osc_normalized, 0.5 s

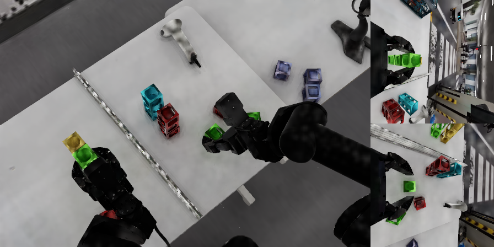R 407 -311 74, 57 4 -82, 6 -100 -1, 74. L 527 19 187, 86 2 -50, 2 -100 0, 44. Camera 153 16 1167, 28 -23 -93, -64 -77 0

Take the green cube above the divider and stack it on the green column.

[0.000, -0.009, -0.087, 0.000, 0.000, 0.000, -0.54, 0.014, 0.001, -0.096, 0.002, -0.004, 0.000, 1.00]
